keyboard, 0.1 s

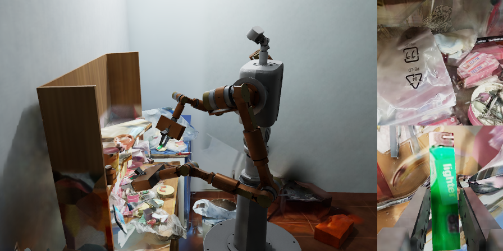R -149 791 1856, -43 87 -23, -79 -25 56, 16. L -260 770 1383, -87 37 33, 36 1 93, 84. Camera 920, 0 34 94, 100 0 0

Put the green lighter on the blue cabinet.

R> a4 f1 w26 e3 x6
